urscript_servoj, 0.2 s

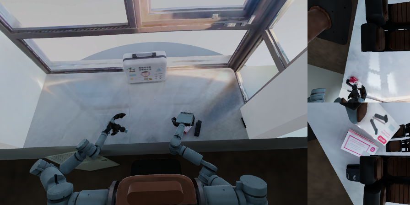R joints 123 -111 31 45 -52 -80 -109, 469 -227 60, -36 -14 -92, -65 75 14, 54, tips -71 -69 111, -87 -139 119, -60 -142 115, -14 -82 62, 5 -92 53. L joints -116 -46 -48 124 -7 -65 76, 421 213 169, -32 -82 -47, 70 14 -71, 147, tips -81 47 121, -118 211 86, -93 223 81, -12 83 62, 8 92 54. Camera 77 -5 1244, 44 0 -90, -3 -100 -2
servoj([2.1524, -1.9307, 0.5408, 0.7841, -0.8995, -1.4035, -1.8951]) # right
rq_move(161) # right
set_thumb([-0.071, -0.069, 0.111]) # right
set_index([-0.087, -0.139, 0.119]) # right
set_middle([-0.060, -0.142, 0.115]) # right
set_ring([-0.014, -0.082, 0.062]) # right
set_little([0.005, -0.092, 0.053]) # right
servoj([-2.0203, -0.8080, -0.8293, 2.1672, -0.1292, -1.1350, 1.3323]) # left
rq_move(0) # left
set_thumb([-0.081, 0.047, 0.121]) # left
set_index([-0.118, 0.211, 0.086]) # left
set_middle([-0.093, 0.223, 0.081]) # left
set_ring([-0.012, 0.083, 0.062]) # left
set_little([0.008, 0.092, 0.054]) # left

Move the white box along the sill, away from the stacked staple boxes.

servoj([2.1536, -1.9374, 0.5394, 0.7960, -0.8984, -1.4115, -1.9129]) # right
rq_move(162) # right
set_thumb([-0.071, -0.070, 0.110]) # right
servoj([-2.0199, -0.8080, -0.8290, 2.1672, -0.1279, -1.1342, 1.3323]) # left
rq_move(1) # left
set_index([-0.118, 0.211, 0.087]) # left
set_middle([-0.092, 0.222, 0.082]) # left
set_ring([-0.012, 0.082, 0.061]) # left
